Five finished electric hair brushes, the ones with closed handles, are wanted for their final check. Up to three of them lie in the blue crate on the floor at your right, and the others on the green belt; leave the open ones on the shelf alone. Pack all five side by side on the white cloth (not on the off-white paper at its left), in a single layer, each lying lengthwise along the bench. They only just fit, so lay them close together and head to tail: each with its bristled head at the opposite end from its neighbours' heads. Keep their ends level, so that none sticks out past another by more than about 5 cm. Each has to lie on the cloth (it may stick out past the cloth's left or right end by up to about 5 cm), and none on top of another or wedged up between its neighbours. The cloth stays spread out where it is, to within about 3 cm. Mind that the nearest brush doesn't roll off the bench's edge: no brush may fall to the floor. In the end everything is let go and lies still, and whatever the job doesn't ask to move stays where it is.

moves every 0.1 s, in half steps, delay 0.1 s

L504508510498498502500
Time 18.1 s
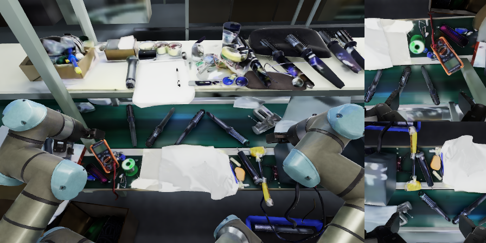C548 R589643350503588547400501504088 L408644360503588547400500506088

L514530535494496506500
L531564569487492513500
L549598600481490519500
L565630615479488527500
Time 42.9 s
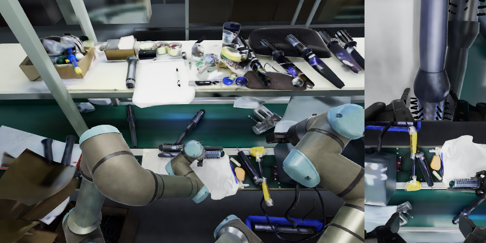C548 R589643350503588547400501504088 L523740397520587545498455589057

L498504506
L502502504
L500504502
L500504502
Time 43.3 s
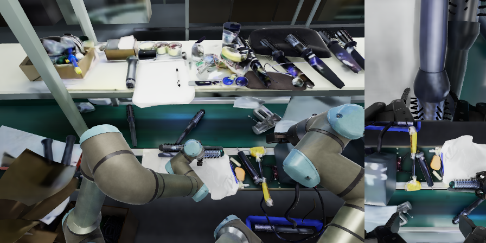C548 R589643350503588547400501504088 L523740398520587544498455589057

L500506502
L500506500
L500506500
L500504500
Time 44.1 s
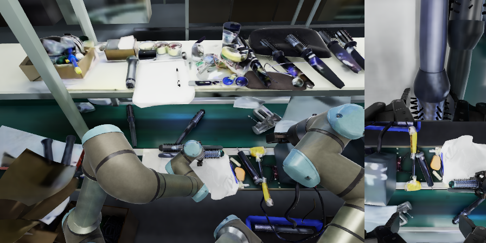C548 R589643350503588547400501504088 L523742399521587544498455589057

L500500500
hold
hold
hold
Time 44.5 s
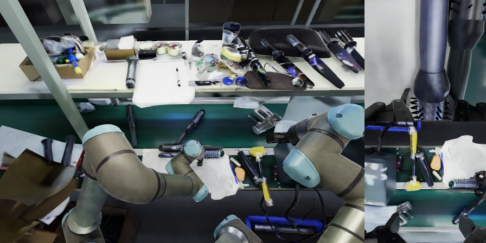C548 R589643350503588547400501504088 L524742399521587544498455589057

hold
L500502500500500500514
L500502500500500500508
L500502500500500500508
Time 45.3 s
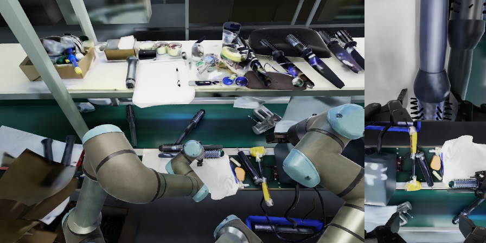C548 R589643350503588547400501504088 L524742399521587544498455589065

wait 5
L493470486
L487442471
L467416480508508498500
L452416498518516495500
L435424529528524493500
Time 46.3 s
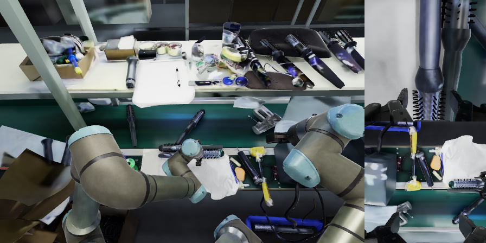C548 R589643350503588547400501504088 L520732396522586546500453588065

L432432541530528491500
L428438553532530491505
L428436551532530491505
L428436551532530491506
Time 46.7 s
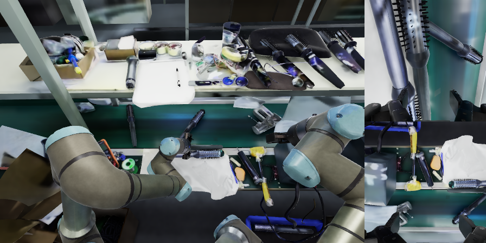C548 R589643350503588547400501504088 L508720403536575556511437577068

L428438549532530491500
L428438549532530493500
L430440549532528493500
L434444547530526493500
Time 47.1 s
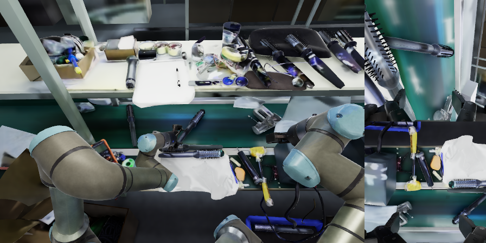C548 R589643350503588547400501504088 L495709412551561561520423560072

L442448543528524493500
L465470526516516495500
L486486511506508498500
hold
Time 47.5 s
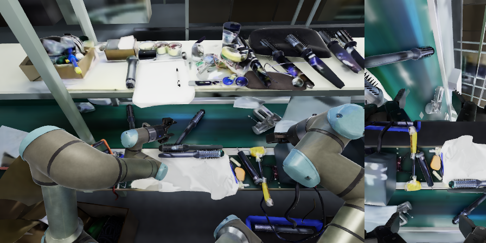C548 R589643350503588547400501504088 L486701418561550562524414545072

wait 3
L498500506
L493508522500500506500
L484520545501502514500
L473532569501504522500
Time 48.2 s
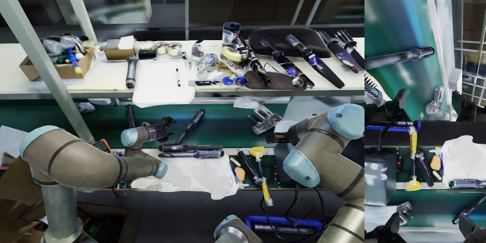C548 R589643350503588547400501504088 L485702421561551561526415545072

L458540588499508526500
L447548603497510528500
L431554613496512532500
L416558620496514534500
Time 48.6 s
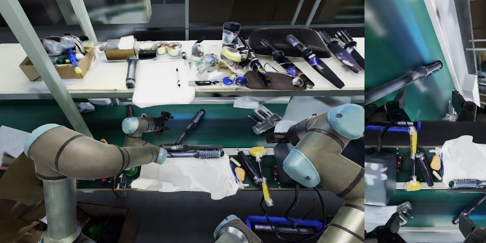C548 R589643350503588547400501504088 L479708434555559559539419544072

L398560621494518534500
L381562618492520532500
L369560610489522531500
L359558601489522529500
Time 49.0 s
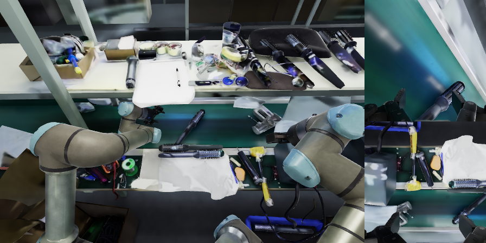C548 R589643350503588547400501504088 L458720459546574549562434541072

L350554587489524525500
L345552571487524521500
L344546555487524515500
L350540541487524513500
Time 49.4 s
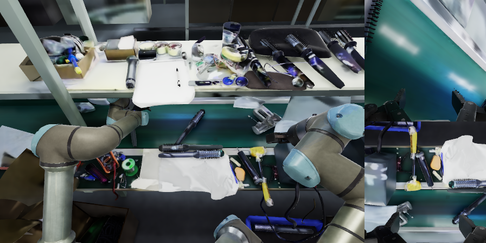C548 R589643350503588547400501504088 L431729474541584537577447535072

L359534527488522509500
L373528516490520506500
L388524507492516502500
L410518502494514502500
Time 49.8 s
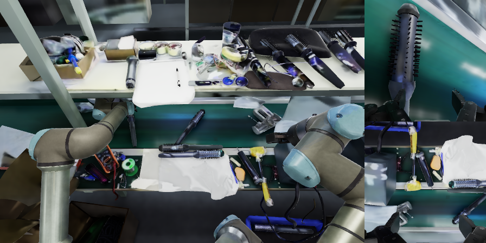C548 R589643350503588547400501504088 L406735479540588526584454528072

L434514499496510500500
L460510498498506500500
L482506499
L496504498
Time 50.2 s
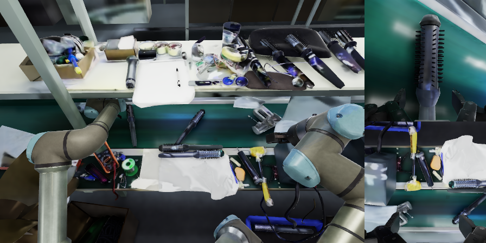C548 R589643350503588547400501504088 L395737479541589521586454524072

hold
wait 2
L504510508498502500500
L511518516498506500500
L515524521498506500500
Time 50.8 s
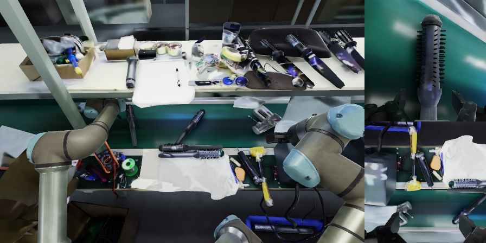C548 R589643350503588547400501504088 L394738480541589520586455524072

L515520517500506500500
L515522511
L514524507
L518530507
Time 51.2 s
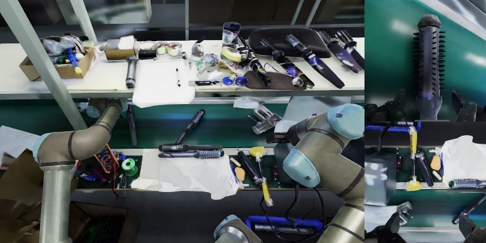C548 R589643350503588547400501504088 L396741482542589519587455521072

L516532505
L516532507
L514530507
L512522505
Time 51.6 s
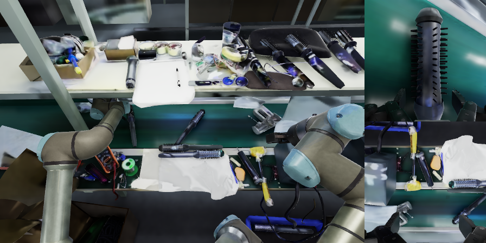C548 R589643350503588547400501504088 L399747483542589519587455521072

L510516506
L510516506
L508514504
L504506502
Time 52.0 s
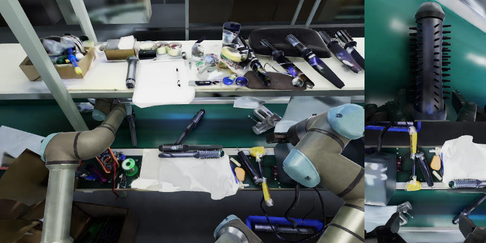C548 R589643350503588547400501504088 L401750484542589519587455521072

L502500500500500500460
L502500500498500500460
L502500500498500500460
L502500500500500500460
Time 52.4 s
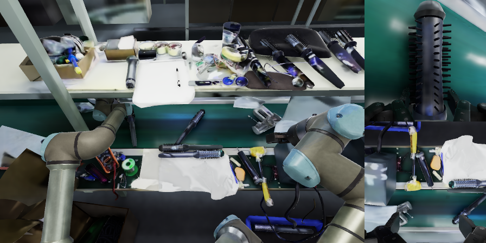C548 R589643350503588547400501504088 L401751484542589519587455521060

L502500500500500500460
L502500500500500500460
hold
hold
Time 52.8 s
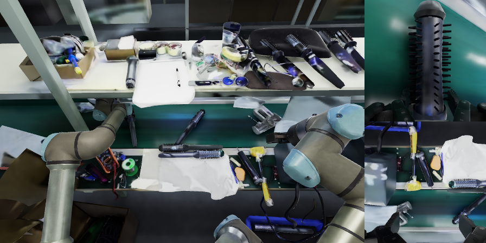C548 R589643350503588547400501504088 L401751484542589519587455521060

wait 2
L502468500500496500490
L504438500502494500490
L510432496506478502490
L514450493508466504490
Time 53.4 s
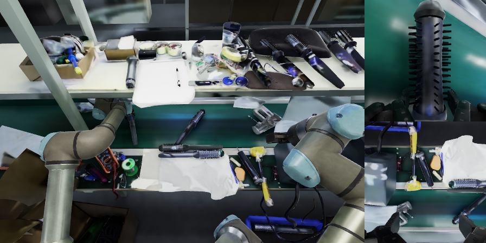C548 R589643350503588547400501504088 L402745484541589520586455524060

L520472489510456504490
L520470491510456504490
L520472491510454502490
L520472491510454502490
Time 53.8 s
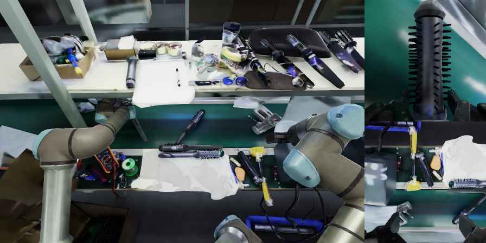C548 R589643350503588547400501504088 L405740482532588535578455543060

L518476491510458502490
L516476491510464504490
L508482496506478502490
L504488500504490502490
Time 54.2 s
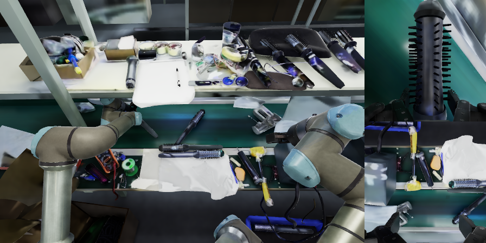C548 R589643350503588547400501504088 L408737480521586546566453559060

L498492502
L498492502
L498492500
L498492502
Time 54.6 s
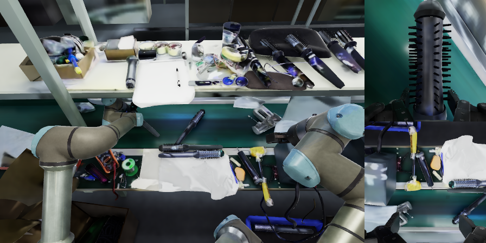C548 R589643350503588547400501504088 L409737480519586547565453560060

L498494500
hold
hold
hold
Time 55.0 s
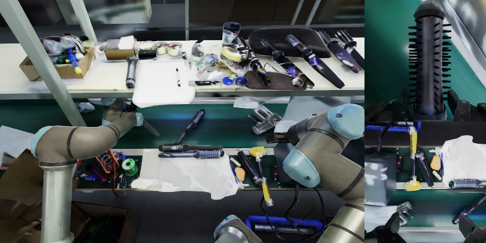C548 R589643350503588547400501504088 L409736480519586547565453560060

hold
L506500498
L526496491498496498490
L557494477496492498490
L588488464494486498490
L610486447494484500490
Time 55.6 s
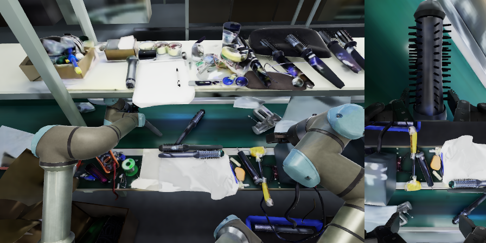C548 R589643350503588547400501504088 L414735478518587547562453563060

L627482432494480500490
L638480415496476500490
L642478401498472498490
L639476389500470498490
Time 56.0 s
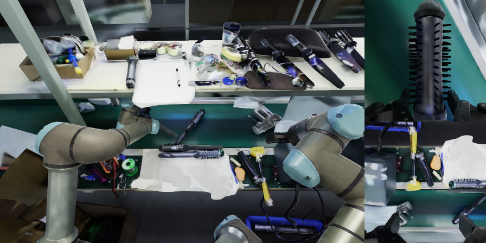C548 R589643350503588547400501504088 L437732465512588546553455572060

L634474378502470498490
L624472370504470498490
L610472363506470496490
L594474361508470494490
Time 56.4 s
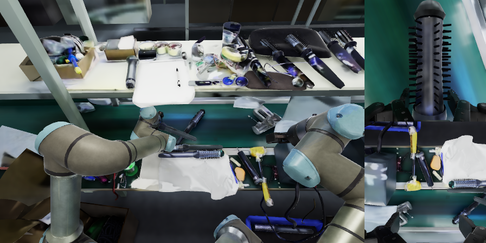C548 R589643350503588547400501504088 L460727443504587549538454580060

L580476364512472493490
L564478373514474493490
L549478384514478491490
L535480396514480491490
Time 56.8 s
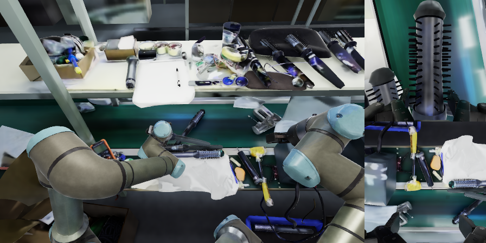C548 R589643350503588547400501504088 L474722419498583555521446582060

L524484411512484491490
L517488427512486491490
L510490447508490494490
L506494468506494496490
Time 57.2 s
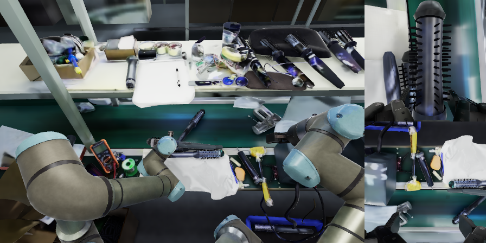C548 R589643350503588547400501504088 L478719403497579561510440579060

L503498486
L502502496
hold
hold
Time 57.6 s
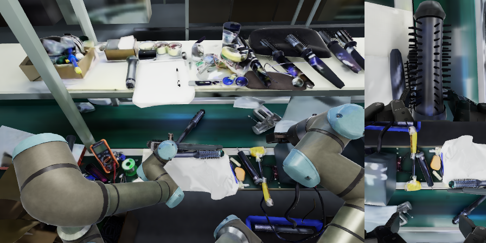C548 R589643350503588547400501504088 L479719400497578562508438578060

hold
L521524477492498500490
L560572423478492499490
L588612372466486502490
L576602376470486503490
L535554430484492503490
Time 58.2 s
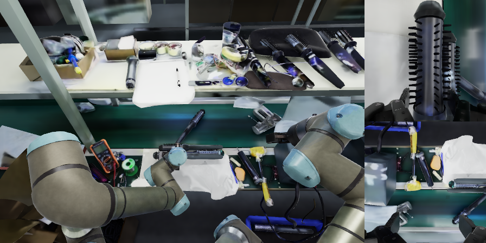C548 R589643350503588547400501504088 L489731386494586551503449586060

L509514482
hold
hold
hold
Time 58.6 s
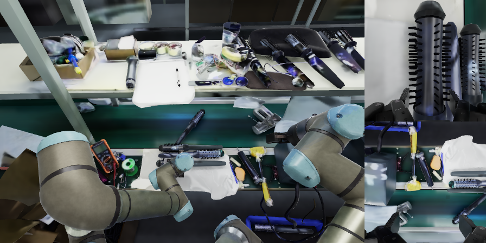C548 R589643350503588547400501504088 L492735381492588547502453588060

L500506506
L501510514
L501512518
L501510518
L500506510
L500506510
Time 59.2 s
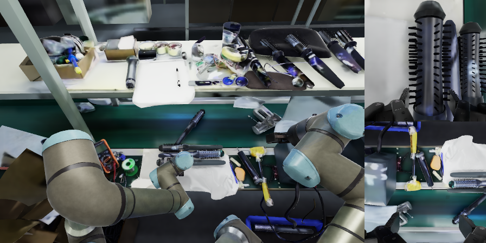C548 R589643350503588547400501504088 L492737383492588547502453588060

L500508510
L501510514500498502490
L501508512
L501506512
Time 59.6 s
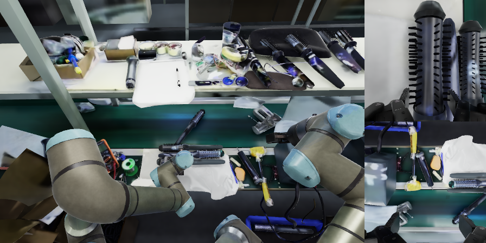C548 R589643350503588547400501504088 L492739385492588547502453588060

L498506510
L500504510
L500504506
L500504502
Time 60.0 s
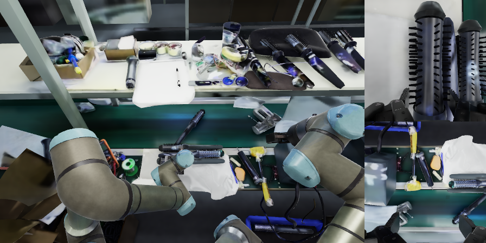C548 R589643350503588547400501504088 L492739387491588547501453588060

L502506500
L500506500
L500506500
L500506500
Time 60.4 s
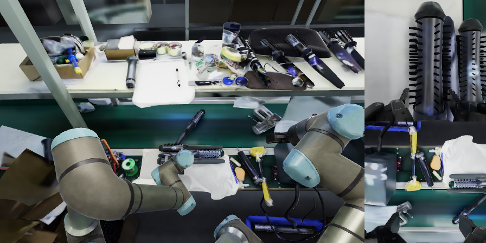C548 R589643350503588547400501504088 L492740387491588547501453588060

L500508500
L500508500
L500508498
L498508498
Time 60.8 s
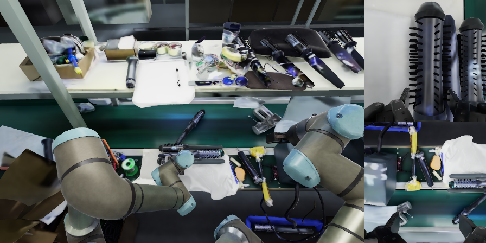C548 R589643350503588547400501504088 L492741387491588547501453588060

L500500500
hold
hold
hold
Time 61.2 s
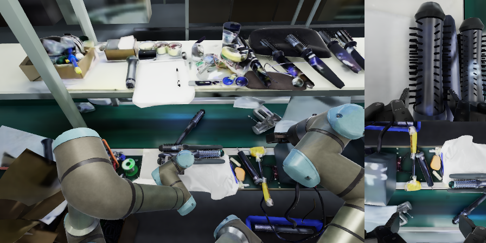C548 R589643350503588547400501504088 L492741387491588547501453588060

hold
L500502500500500500515
L500502500500500500515
L500502500500500500515
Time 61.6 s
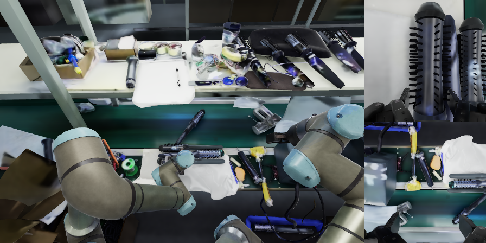C548 R589643350503588547400501504088 L492741387491588547501453588062

L500502500500500500510
hold
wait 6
L501470484
L504442468
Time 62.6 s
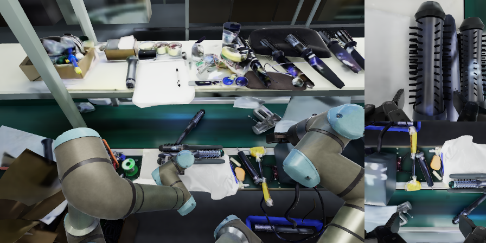C548 R589643350503588547400501504088 L492741387491588547501453588075

L515420477494498498500
L522426499488496499500
L519452511490496498500
L508478506
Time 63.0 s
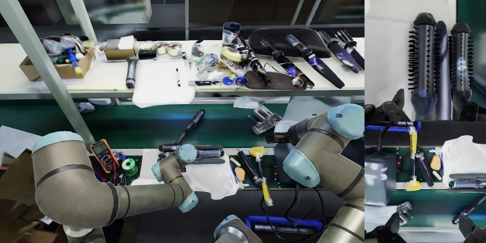C548 R589643350503588547400501504088 L494729384491590543500457590075

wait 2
L504498504
L513496517502496500500
L528494537502488498500
L541492558502482496500
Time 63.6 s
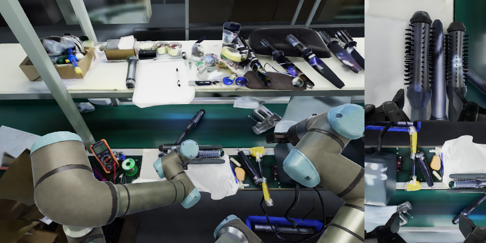C548 R589643350503588547400501504088 L496727386490590543498457590075

L554492576500476496500
L560494591502472496500
L563496605502468494500
L562500617504464492500
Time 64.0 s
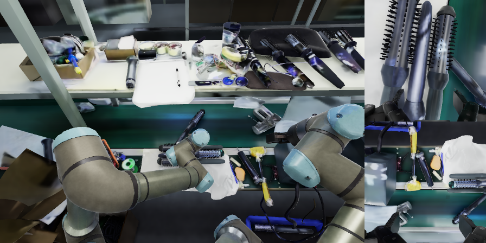C548 R589643350503588547400501504088 L506726400486590541483457589075

L558502625502462492500
L554508630504460494500
L544512632504460494500
L536518630506458494500
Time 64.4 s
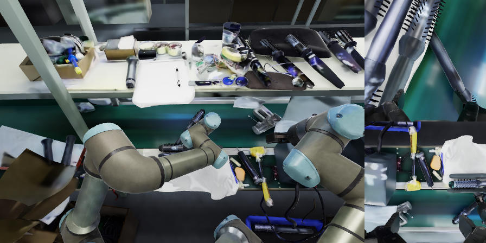C548 R589643350503588547400501504088 L517727423481590539461456581075

L524522627504460494500
L514524619506460494500
L505526610506464494500
L497528598506464496500
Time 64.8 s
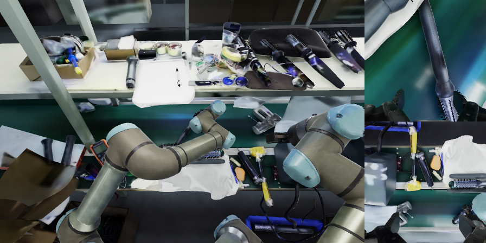C548 R589643350503588547400501504088 L521730446475590536440456567075

L492528584504470496500
L487526571504472496500
L487522557504478496500
L488518541502482498500
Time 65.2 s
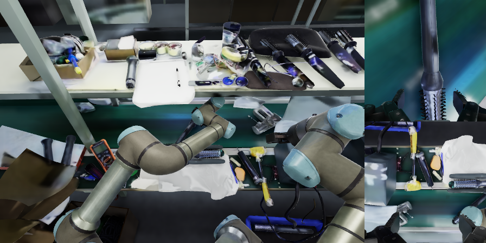C548 R589643350503588547400501504088 L520735461471589534427456553075

L491512524502490500500
L494506510
L496502502
hold
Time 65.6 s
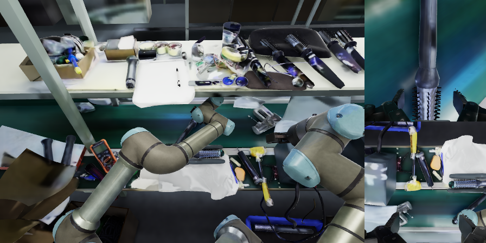C548 R589643350503588547400501504088 L519737465469589533424456548075

hold
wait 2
L498508508
L497518514
L497528520
